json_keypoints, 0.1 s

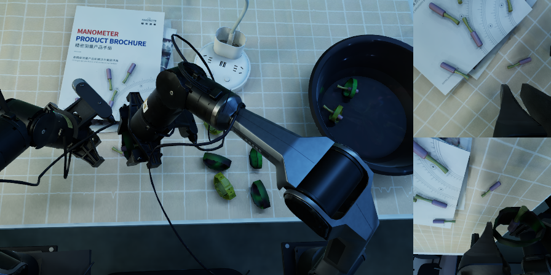R 226 83 114, -18 44 -88, -95 -31 4, 61. L 246 162 96, 21 -22 -95, -74 -67 -1, 20. Camera 5 -1 851, 31 -8 -95, -1 -100 9
{"right": {"points": [247.0, 30.4, 220.0, 264.1, 95.6, 112.9, 187.6, 70.6, 115.7]}, "left": {"points": [221.1, 188.3, 210.4, 231.2, 148.7, 95.7, 261.1, 176.0, 96.1]}}

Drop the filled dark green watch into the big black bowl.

{"right": {"points": [257.6, -36.9, 230.2, 273.5, 24.5, 122.4, 205.1, 8.5, 126.1]}, "left": {"points": [247.9, 167.7, 198.0, 277.0, 131.9, 85.3, 296.5, 168.1, 86.3]}}
